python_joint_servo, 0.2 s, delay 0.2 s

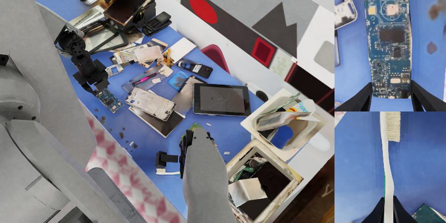R joints -10 -59 52 118 44 -6 76, 323 -225 20, -4 2 -100, 71 70 -1, 11. L joints 42 71 -93 -123 9 38 27, 300 209 28, 8 -26 -96, -99 4 -9, 48. Camera 46 -424 939, 35 38 -86, 74 -67 0
right.servo_j([-0.176, -1.021, 0.899, 2.059, 0.761, -0.108, 1.325])
right.gripper.move(0.011)
left.servo_j([0.728, 1.243, -1.617, -2.143, 0.158, 0.655, 0.478])
left.gripper.move(0.048)

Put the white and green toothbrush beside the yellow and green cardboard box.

right.servo_j([-0.175, -1.019, 0.901, 2.055, 0.762, -0.107, 1.323])
right.gripper.move(0.000)
left.servo_j([0.688, 1.245, -1.602, -2.128, 0.156, 0.632, 0.482])
left.gripper.move(0.004)
